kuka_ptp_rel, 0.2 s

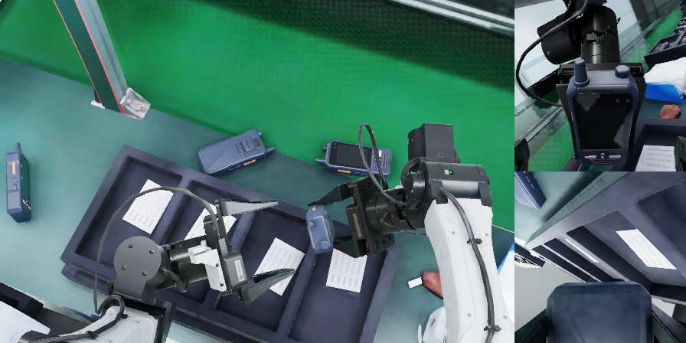R joints 16 125 111 -71 -50 62, 386 36 147, -16 75 -64, -73 -53 -44, 54. L joints 5 87 20 76 61 19, 322 88 197, 55 -84 7, -74 -52 -44, 93. Camera 85 31 949, 39 14 -91, 34 -94 0

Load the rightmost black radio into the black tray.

R: PTP_REL {A1 0.00, A2 0.03, A3 0.06, A4 -0.03, A5 0.03, A6 -0.01}
R: GRIP(34.3)
L: PTP_REL {A1 -0.02, A2 0.01, A3 -0.01, A4 -0.06, A5 -0.03, A6 0.00}
L: GRIP(92.4)
